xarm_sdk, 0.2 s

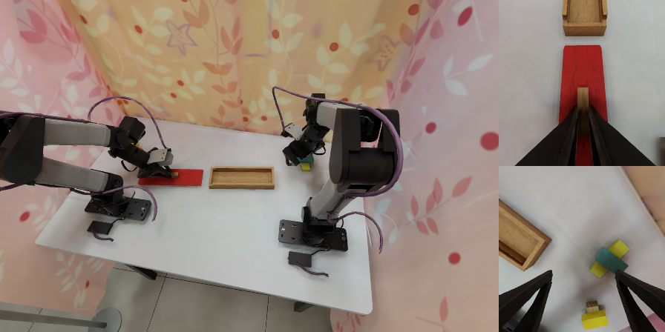R 258 -251 79, 16 18 -97, 74 -67 0, 86. L 148 197 32, 9 -61 -79, -99 -15 0, 14. Camera -277 -162 707, 60 9 -80, 15 -99 0
right.set_servo_cartesian([258.3, -251.3, 79.5, -179.9, -14.0, 47.9])
right.set_gripper_position(814)
left.set_servo_cartesian([147.6, 197.2, 32.2, 179.8, -37.9, -81.0])
left.set_gripper_position(130)

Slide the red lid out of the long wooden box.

right.set_servo_cartesian([283.3, -268.2, 83.8, -180.0, -10.7, 33.3])
right.set_gripper_position(792)
left.set_servo_cartesian([144.0, 193.7, 29.6, 179.4, -39.8, -80.8])
left.set_gripper_position(0)
